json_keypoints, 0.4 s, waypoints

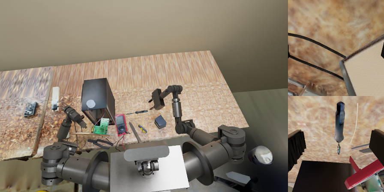R 506 -90 125, 2 51 -86, -100 -6 -6, 67. L 406 536 84, 0 1 -100, -70 -71 -1, 96. Camera -115 9 1352, 51 -3 -86, -10 -100 -2
{"right": {"points": [503.2, -150.6, 228.6, 549.6, -87.1, 127.9, 462.6, -92.5, 122.4]}, "left": {"points": [406.6, 534.5, 203.9, 365.4, 494.7, 83.6, 447.0, 577.1, 84.3]}}

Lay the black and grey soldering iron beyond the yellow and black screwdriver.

{"done": true}
